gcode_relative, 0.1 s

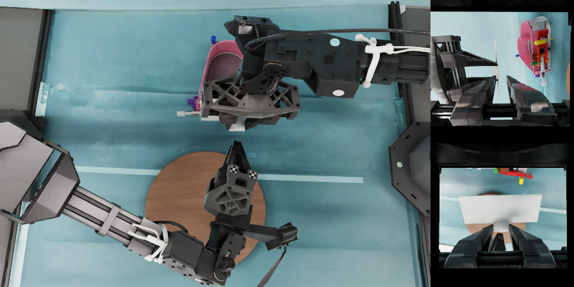R 35 -25 185, -10 14 -99, 6 -99 -14, 27. L -12 -24 173, 97 -19 -17, -14 19 -97, 18. Camera -184 37 815, 27 -3 -96, 2 -100 4

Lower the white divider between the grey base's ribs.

T1 G91 G1 X0.0 Y0.0 Z0.0 A0.0 B0.0 C0.0 S0.0
T2 G91 G1 X0.0 Y0.3 Z0.7 A0.0 B-0.3 C0.1 S17.2
